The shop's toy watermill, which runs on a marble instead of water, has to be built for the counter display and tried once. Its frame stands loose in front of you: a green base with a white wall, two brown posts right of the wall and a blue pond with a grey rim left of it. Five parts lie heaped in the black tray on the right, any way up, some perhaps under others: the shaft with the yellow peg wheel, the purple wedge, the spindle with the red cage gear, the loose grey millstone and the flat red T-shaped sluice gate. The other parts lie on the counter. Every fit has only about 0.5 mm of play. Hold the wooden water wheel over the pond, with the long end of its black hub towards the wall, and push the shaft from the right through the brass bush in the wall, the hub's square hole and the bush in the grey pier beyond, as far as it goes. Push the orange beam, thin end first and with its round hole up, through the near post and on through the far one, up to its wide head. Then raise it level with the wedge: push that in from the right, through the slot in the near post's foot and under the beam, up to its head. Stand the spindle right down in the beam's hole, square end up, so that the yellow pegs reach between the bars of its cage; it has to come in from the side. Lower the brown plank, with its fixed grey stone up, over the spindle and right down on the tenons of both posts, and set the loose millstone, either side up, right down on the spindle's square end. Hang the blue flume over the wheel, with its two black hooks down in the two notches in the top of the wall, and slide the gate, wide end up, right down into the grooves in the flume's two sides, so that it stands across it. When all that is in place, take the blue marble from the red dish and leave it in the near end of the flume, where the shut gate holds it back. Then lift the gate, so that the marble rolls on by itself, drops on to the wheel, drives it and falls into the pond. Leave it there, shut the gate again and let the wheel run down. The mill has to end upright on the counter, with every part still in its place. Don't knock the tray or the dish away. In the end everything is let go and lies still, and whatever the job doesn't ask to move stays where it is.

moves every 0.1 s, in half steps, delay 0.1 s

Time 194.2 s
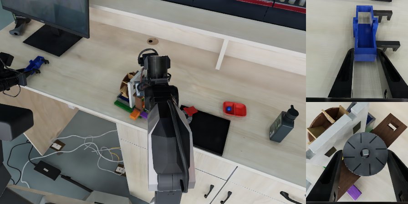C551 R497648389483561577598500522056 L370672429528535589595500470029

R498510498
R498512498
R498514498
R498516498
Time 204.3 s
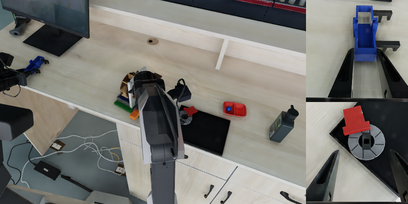C551 R527670370564571528534506406064 L370672429528535589595500470029

R517516503500502498500
R517516503
R515516501
R515514501
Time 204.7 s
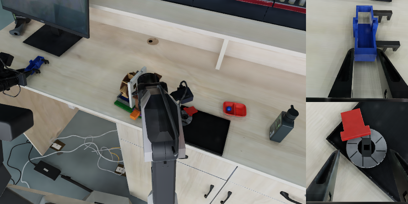C551 R530672371565571528534506406064 L370672429528535589595500470029

R512510500
R510510500
R510510500
R508508498
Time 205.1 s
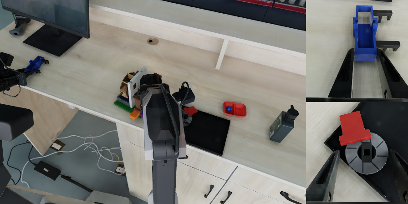C551 R531674371565570528534506406064 L370672429528535589595500470029

R508504498
R506502499500502500480
R504502499500502500480
R502502500500502500487
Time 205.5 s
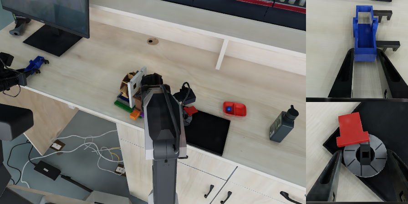C551 R532674371566570527534505406057 L370672429528535589595500470029

R502502500500502500487
R502502500500500500487
hold
hold
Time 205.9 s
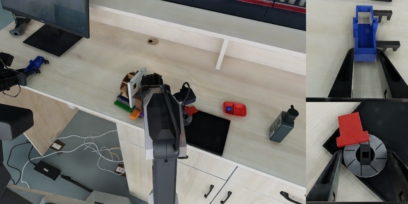C551 R532674371566570527533506406057 L370672429528535589595500470029

hold
hold
R491496487
R483492477
R481466479
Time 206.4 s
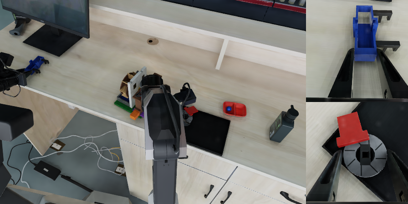C551 R532674370566570526532506405057 L370672429528535589595500470029

R483442489
R486430511501488504490
R484428524500482508490
R479438527498476511490
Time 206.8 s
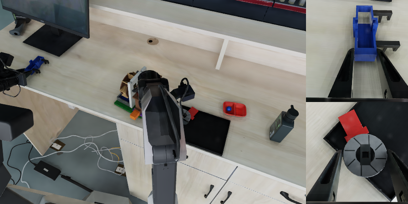C551 R528665369562574527539501408057 L370672429528535589595500470029

R476446531498472511490
R476448531498470511490
R478448531498468511490
R477448527498468511490
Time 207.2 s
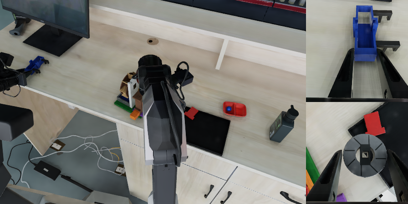C551 R523656375548580536559502419057 L370672429528535589595500470029

R476446523500466510490
R474448522504466507490
R475452517503466505490
R475458515503464505490
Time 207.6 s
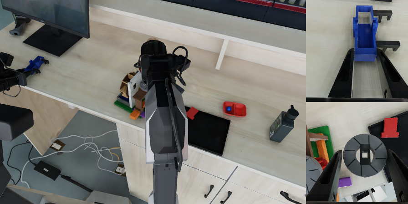C551 R517647379531583546578505437057 L370672429528535589595500470029

R477460517507466505490
R479464517507466503490
R477466517509466502490
R477474517511466502490
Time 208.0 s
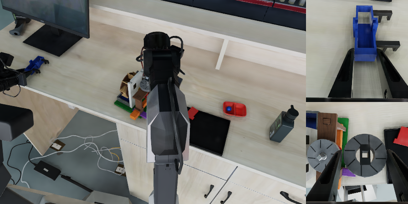C551 R512642383515583554591509460057 L370672429528535589595500470029

R477482515512466500490
R478484513514466499490
R477482509514466499490
R479484508516468497490
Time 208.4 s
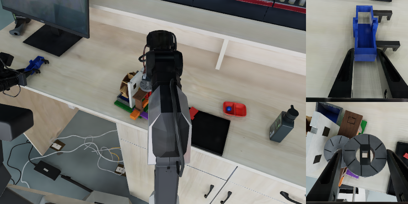C551 R507641386500579561598511486057 L370672429528535589595500470029

R478486511516468497490
R477488507518468496490
R479486506519468494490
R480484502519468494490
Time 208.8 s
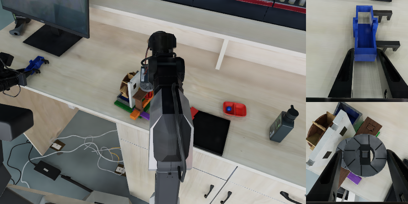C551 R502640388486573567599508512057 L370672429528535589595500470029

R482482502519472494490
R492486500513484495490
R491488498512486498490
R487490498513482495490
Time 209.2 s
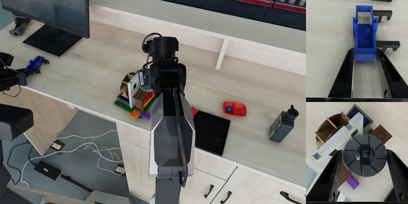C551 R499639389476567570596504528057 L370672429528535589595500470029

R491492498509490496490
R496496499506496499490
R496500499506498499490
R495502497
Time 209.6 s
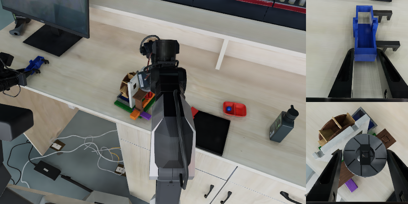C551 R498640389474565571594502533057 L370672429528535589595500470029

R495496497
R498490498
R498488500
R498490500
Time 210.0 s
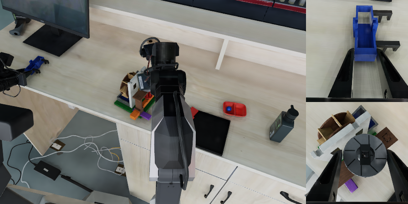C551 R498641389474565571594501533057 L370672429528535589595500470029

R498490500
R498492498
R498496498
R498496500
hold
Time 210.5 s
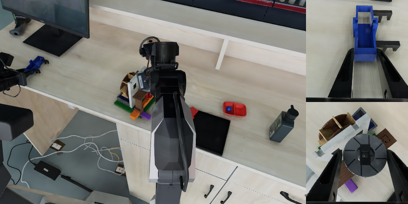C551 R497640389474564572594501533057 L370672429528535589595500470029

hold
R498506500
R494508501
R496508501
R500510500
R500510500
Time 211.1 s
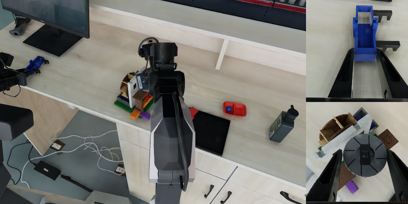C551 R497641389474564572594501534057 L370672429528535589595500470029

R502508500
hold
hold
hold
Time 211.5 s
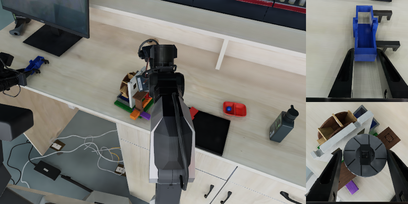C551 R497642389474564572594501534057 L370672429528535589595500470029

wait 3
R500502500
R500504498
R500504498
R500504500
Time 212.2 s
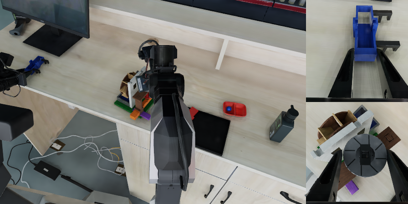C551 R497643389474564572594501534057 L370672429528535589595500470029

R500504500
R500506500
R500510500
R500514500
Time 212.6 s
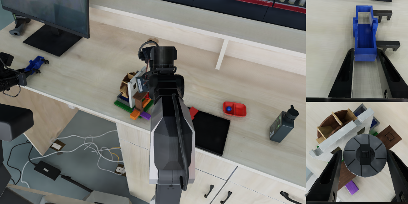C551 R497644389474564572594500534057 L370672429528535589595500470029

R500514500
R500510500
R500508500
R500508500
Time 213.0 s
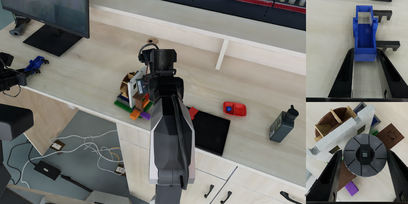C551 R497646389474564572594501534057 L370672429528535589595500470029

R500506500
R500504500
R500504500
R500504500
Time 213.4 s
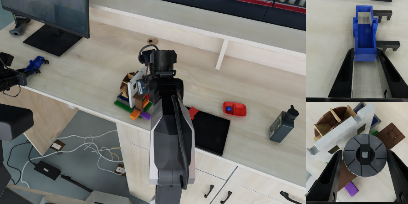C551 R497646389474564573594500534057 L370672429528535589595500470029

R500504500
R500504500
R500504500
hold
R500502500498498500514
R500502500500498500512
R500500502500500500508
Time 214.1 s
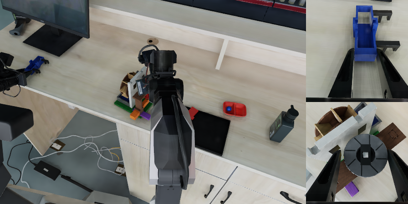C551 R496646389473564572594501534067 L370672429528535589595500470029

hold
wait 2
R508480480 L504468499
R518462460 L510436498
R521468455502496491500 L536428495500502500490
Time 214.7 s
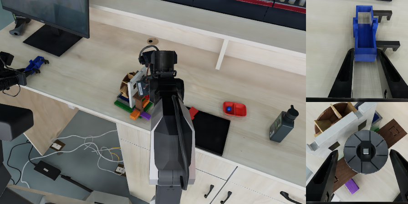C551 R498646385473566570594502534067 L370670429528539588595500470029

R520476459505492483500 L558432492502504498490
R512494469502492487500 L553458491502506498490
R513504475499492486500 L554468487502506500490
R513510473498490482500 L561472481498506500490
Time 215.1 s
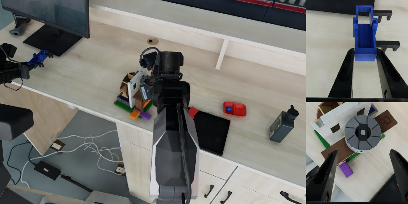C551 R501643379476567570591490541067 L379661427529538588595500468029

R514510471500490480500 L575468477500508498490
R508506480500494488500 L548472486
R509504486500494488484 L547476482500506500490
R512506487498488480484 L554476475
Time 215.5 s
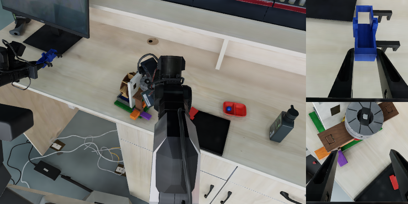C551 R503644376479569569586480546061 L390658424532540586594500465029

R516508487498488478491 L571466467502508498490
R509504492498494488500 L547474478502506498490
R509504496500492490500 L541476481502504498490
R511508496498488482500 L552474477500504500490
